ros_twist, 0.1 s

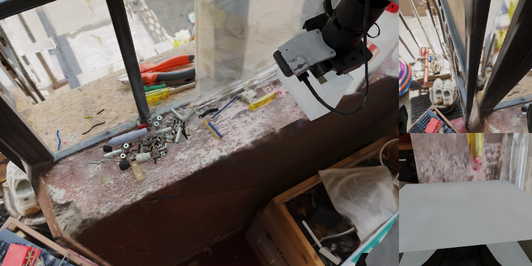R 382 -293 79, 10 4 -99, 96 26 11, 18. L 276 279 303, 83 2 -55, 3 -100 0, 98. Camera 40 5 616, 44 -10 -89, -23 -97 0

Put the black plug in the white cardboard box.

right_twist: {linear: {x: 0.003, y: 0.000, z: 0.008}, angular: {x: 0.01, y: -0.05, z: -0.01}}
right_gripper: {position: 0.031}
left_twist: {linear: {x: 0.000, y: 0.000, z: 0.000}, angular: {x: 0.00, y: 0.00, z: 0.00}}
left_gripper: {position: 0.098}
